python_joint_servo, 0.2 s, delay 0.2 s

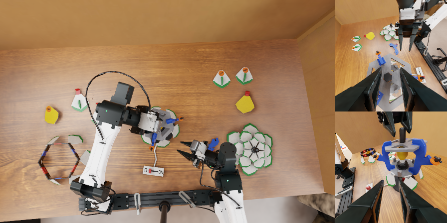R joints 2 57 29 -10 -59 -22, 240 -97 192, 39 87 -30, 88 -45 -17, 31. L joints -20 117 119 -90 53 86, 328 -3 259, -22 -76 -62, -96 28 0, 37. Camera 271 -28 1115, 12 -2 -99, -4 -100 1
right.servo_j([0.041, 0.993, 0.505, -0.175, -1.030, -0.386])
right.gripper.move(0.031)
left.servo_j([-0.344, 2.038, 2.078, -1.563, 0.916, 1.509])
left.gripper.move(0.037)

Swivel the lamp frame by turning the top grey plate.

right.servo_j([0.068, 0.881, 0.556, -0.486, -0.619, 0.124])
right.gripper.move(0.036)
left.servo_j([-0.416, 1.967, 2.141, -1.559, 0.628, 1.032])
